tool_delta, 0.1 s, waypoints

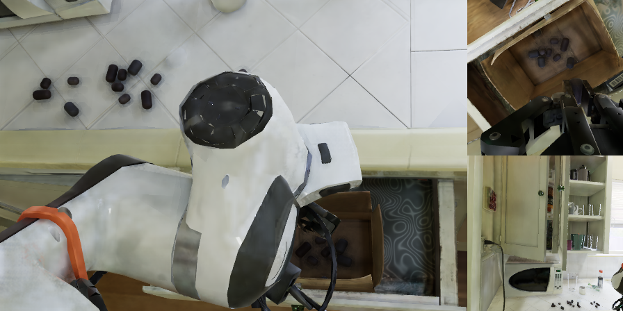R -107 710 154, 0 100 -3, -81 1 58, 15. Camera 711, -25 92 31, 97 26 0

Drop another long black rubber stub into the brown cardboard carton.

R510495565500498492485
